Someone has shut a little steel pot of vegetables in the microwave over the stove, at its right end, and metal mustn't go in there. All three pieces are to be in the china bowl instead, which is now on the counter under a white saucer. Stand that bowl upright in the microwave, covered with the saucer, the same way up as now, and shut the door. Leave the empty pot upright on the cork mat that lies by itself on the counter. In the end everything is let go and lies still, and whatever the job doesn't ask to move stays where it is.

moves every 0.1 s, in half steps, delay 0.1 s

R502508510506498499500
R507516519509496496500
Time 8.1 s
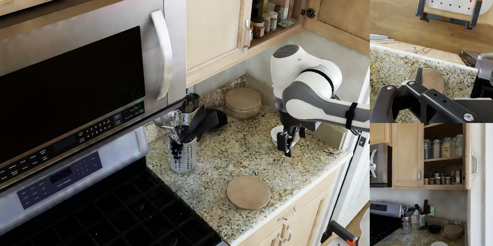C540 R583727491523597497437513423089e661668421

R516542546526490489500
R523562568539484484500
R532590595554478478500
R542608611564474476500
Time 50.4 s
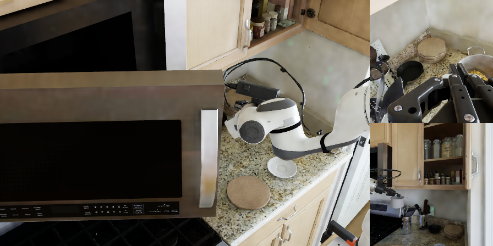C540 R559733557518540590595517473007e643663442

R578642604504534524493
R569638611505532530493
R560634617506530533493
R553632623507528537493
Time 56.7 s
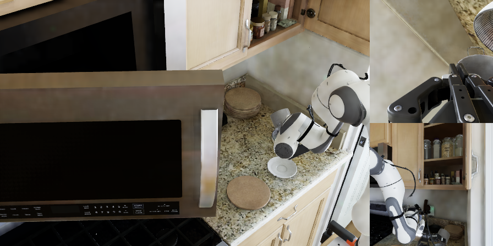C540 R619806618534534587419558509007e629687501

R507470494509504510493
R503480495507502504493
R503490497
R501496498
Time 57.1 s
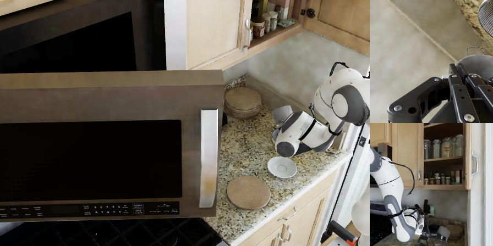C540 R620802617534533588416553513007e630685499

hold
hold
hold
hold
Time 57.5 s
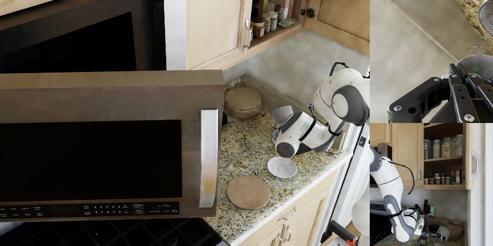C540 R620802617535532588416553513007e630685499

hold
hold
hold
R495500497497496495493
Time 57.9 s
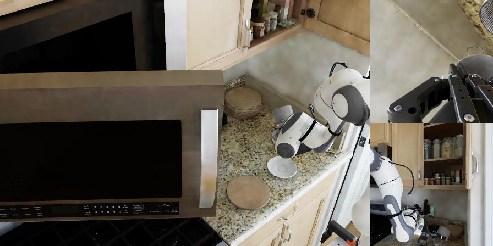C540 R620802617535532588416553514007e630685499

R492500492493492489493
R478496479486482470493
R467490465478472454493
R452482450469462435493
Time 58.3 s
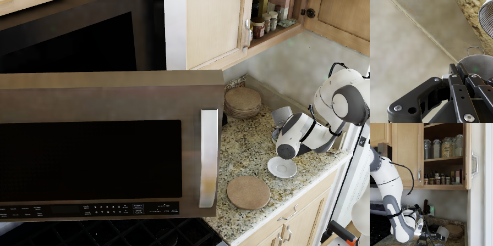C540 R619802616533532589420559508007e630684498

R441476438462454423493
R432472426460448415493
R430472419461446409493
R420480404468444407493
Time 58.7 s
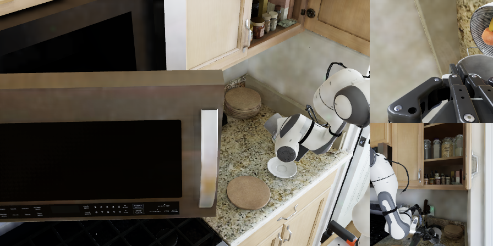C540 R609800608525536590448583481007e628680493

R411488390474446405493
R399498377480446404493
R393502370486446403493
R391502369490444402493
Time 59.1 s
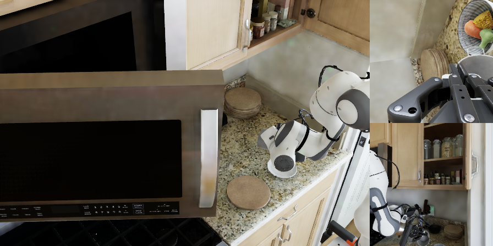C540 R594800592515538592499593462007e625676484

R391502369492444401493
R392500372492444401494
R392500374492446403494
R393500376492446403494
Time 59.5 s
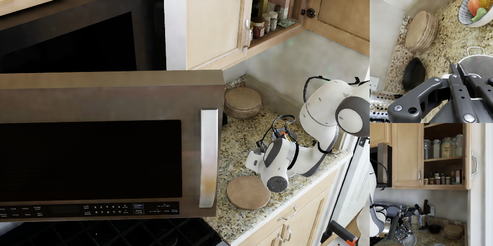C540 R575802572503537593554578467007e620674477

R393500378493446405494
R405512392495450406494
R415524406498452410494
R437548431501460415494
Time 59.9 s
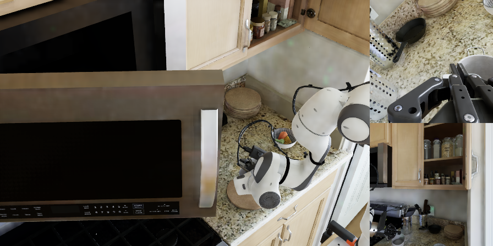C540 R558803553494540591590542487007e615674472

R455572452503468421494
R473582474503480439494
R479582489501488456494
R484568500499496471494
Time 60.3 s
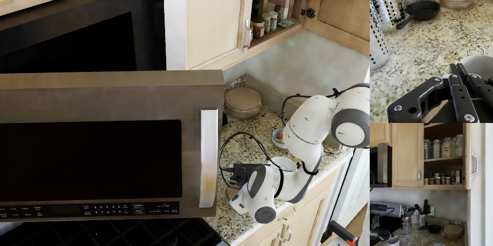C540 R552810544492540591599509505007e610677472

R485554506500498482494
R486536510500500490494
R485522508498502492494
R485514508
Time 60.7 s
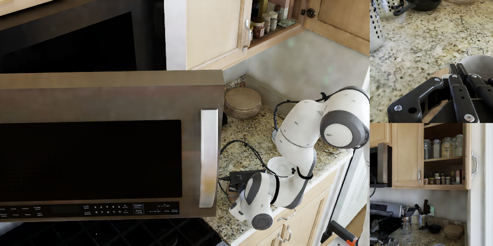C540 R552816544493540591600501507007e605681475

R485510508
R487510507
R489512505
R493512504
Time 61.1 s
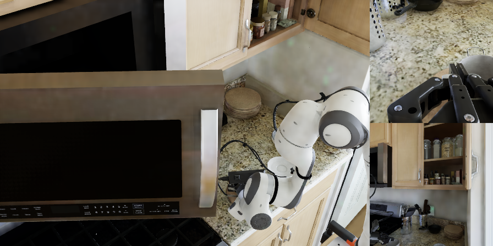C540 R551816545493540591600500507007e604682475

R496512501
R498508500
R500504500
hold
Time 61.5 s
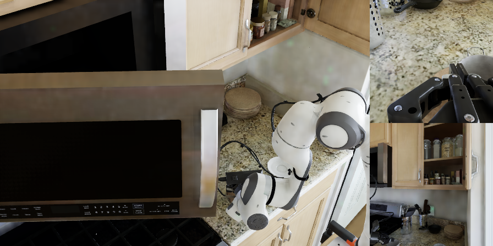C540 R550818545495540591600499506007e603683476

hold
hold
hold
hold
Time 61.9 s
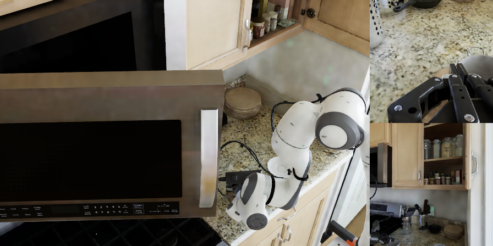C540 R550818545495541591600498506007e603683476

R502498500500498502515
R502498500500498502515
R502498500500498502515
R501496498500498502506
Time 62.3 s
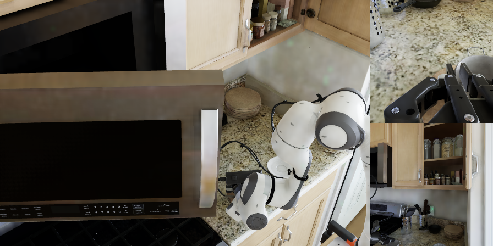C540 R550818545495541591600498506019e603683476

R501496498
R500496498
R501496498
hold
hold
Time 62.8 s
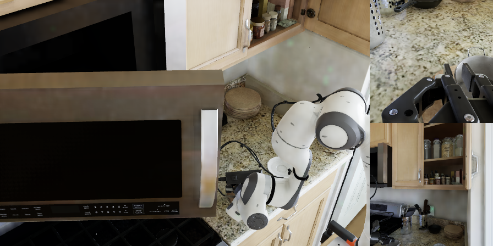C540 R550818545495541591600498507022e603683476

hold
hold
R500490494
R501482487
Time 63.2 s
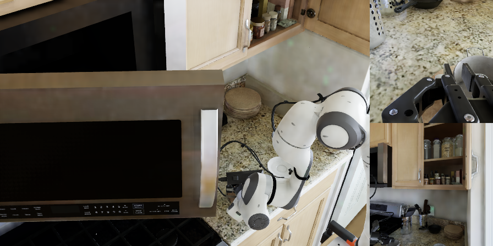C540 R551818545494541591600499507022e603682475

R509454479498504499500
R518428473496506499500
R549434521489516497500
R574448572484524494500
